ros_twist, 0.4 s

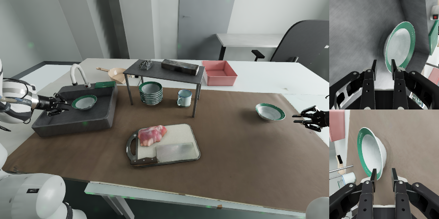R 556 -627 73, 58 55 -60, -44 -41 -80, 29. L 519 692 84, 64 -29 -71, 65 -29 70, 31. Camera -73 3 623, 75 11 -65, 12 -99 -2

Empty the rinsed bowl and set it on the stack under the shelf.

right_twist: {linear: {x: -0.001, y: 0.000, z: -0.001}, angular: {x: -0.01, y: 0.00, z: 0.01}}
right_gripper: {position: 0.030}
left_twist: {linear: {x: 0.000, y: 0.000, z: 0.000}, angular: {x: 0.00, y: 0.00, z: 0.00}}
left_gripper: {position: 0.030}
